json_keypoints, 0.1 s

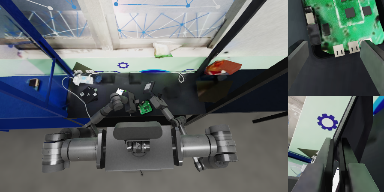R 405 -88 167, 85 50 -17, 13 -51 -85, 4. L 334 16 62, 4 -48 -87, -99 -12 2, 47. Camera -10 -11 1280, 33 -2 -95, -3 -100 1
{"right": {"points": [303.1, -148.2, 187.8, 403.5, -82.4, 176.9, 406.5, -94.5, 156.9]}, "left": {"points": [329.5, 74.3, 167.1, 300.8, 12.3, 62.9, 367.4, 20.3, 61.4]}}

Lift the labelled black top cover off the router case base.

{"right": {"points": [321.0, -118.2, 188.0, 431.8, -71.5, 182.3, 434.2, -83.5, 166.4]}, "left": {"points": [309.0, 57.8, 175.6, 291.1, -2.5, 68.3, 353.9, 16.0, 67.4]}}
